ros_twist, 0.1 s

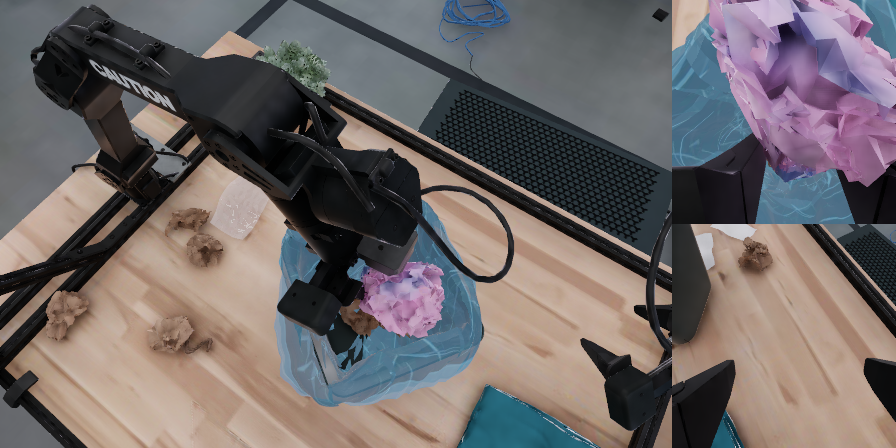R 153 -271 194, 30 60 -74, 89 -45 0, 79. L 25 -8 243, 4 -49 -87, -100 -8 0, 35. Camera -110 -60 710, 33 25 -91, 57 -82 -1

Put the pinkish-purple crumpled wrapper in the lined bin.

right_twist: {linear: {x: 0.000, y: 0.000, z: 0.000}, angular: {x: 0.00, y: 0.00, z: 0.00}}
right_gripper: {position: 0.079}
left_twist: {linear: {x: -0.012, y: -0.046, z: -0.075}, angular: {x: 0.02, y: 0.03, z: -0.07}}
left_gripper: {position: 0.033}
